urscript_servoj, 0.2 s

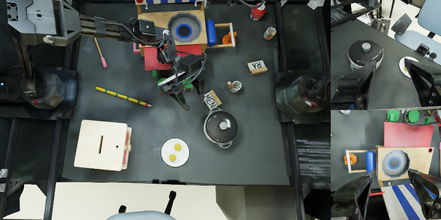R joints -38 8 -16 18 97 -134, 192 -109 282, -24 19 -95, -14 96 23, 59. L joints 14 26 6 100 -66 -75, -65 -55 156, -80 -47 -36, -56 80 21, 49. Camera -239 26 818, 22 1 -97, 2 -100 -1
servoj([-0.6639, 0.1384, -0.2750, 0.3210, 1.6866, -2.3364]) # right
rq_move(4) # right
servoj([0.2528, 0.4596, 0.1134, 1.7512, -1.1472, -1.3140]) # left
rq_move(44) # left

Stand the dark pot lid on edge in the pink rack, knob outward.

rq_move(0) # right
servoj([0.2109, 0.5729, -0.0945, 1.8476, -1.1342, -1.3450]) # left
rq_move(42) # left
